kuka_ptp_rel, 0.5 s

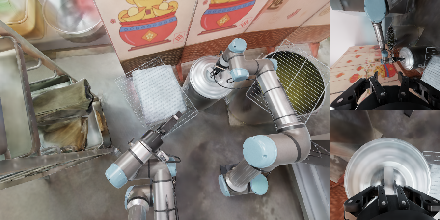R joints 90 -59 70 -100 -90 -32, 701 -146 394, -1 0 -100, -53 85 1, 31. L joints 88 -117 128 -178 -138 -73, 389 197 726, 63 -76 -16, -2 19 -98, 67. Camera 293 288 1302, 21 -8 -97, -11 -99 6

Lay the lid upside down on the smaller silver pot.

R: PTP_REL {A1 0.05, A2 -0.20, A3 -1.64, A4 1.83, A5 0.00, A6 0.05}
R: GRIP(0.4)
L: PTP_REL {A1 -2.67, A2 1.44, A3 1.45, A4 -9.40, A5 2.93, A6 -7.78}
L: GRIP(67.6)
